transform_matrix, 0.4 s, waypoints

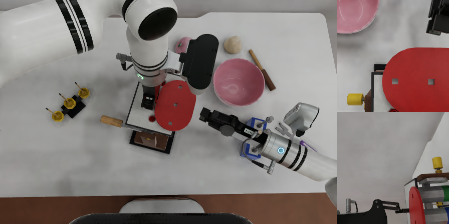R 305 -103 192, 46 89 -9, -4 -8 -100, 28. L 348 20 198, 0 0 -100, -97 26 0, 26. Camera 149 3 782, 27 -3 -96, -1 -100 3
right matrix: 0.889 -0.042 0.456 0.305 -0.458 -0.082 0.885 -0.103 0.001 -0.996 -0.092 0.192; gripper: 0.028
left matrix: -0.260 -0.966 0.005 0.348 -0.966 0.260 -0.001 0.020 0.000 -0.005 -1.000 0.198; gripper: 0.026

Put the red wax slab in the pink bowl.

right matrix: 0.886 -0.042 0.463 0.320 -0.464 -0.077 0.882 -0.072 -0.002 -0.996 -0.088 0.192; gripper: 0.027
left matrix: -0.333 -0.943 0.008 0.347 -0.942 0.332 -0.057 0.031 0.052 -0.027 -0.998 0.234; gripper: 0.025
